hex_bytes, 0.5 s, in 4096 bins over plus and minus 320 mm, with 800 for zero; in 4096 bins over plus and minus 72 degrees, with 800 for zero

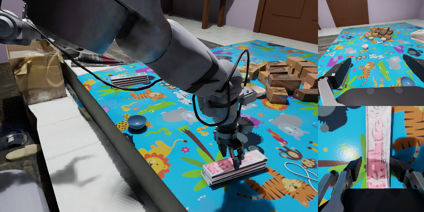R 218 488 518, 24 97 9, 35 0 -94, 62. L -248 210 898, 88 28 39, 40 0 -92, 100. Camera 530, 0 49 87, 100 0 0

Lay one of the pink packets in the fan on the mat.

7FE7FB7FA80A7FE802F43800800800800800800000
